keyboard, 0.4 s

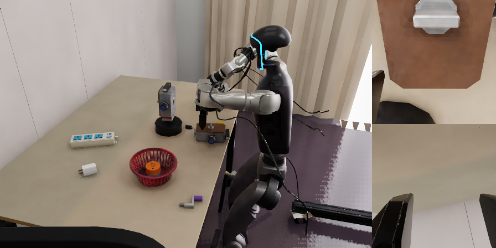R 80 613 1342, -61 73 30, -57 -14 -81, 45. L 69 675 1148, -2 100 1, -8 1 -100, 81. Camera 756, 0 51 86, 100 0 0

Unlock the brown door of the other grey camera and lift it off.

R> d5 r6 s7 k4 e6 l3 x1 L> a31 r13 s29 e1 j2
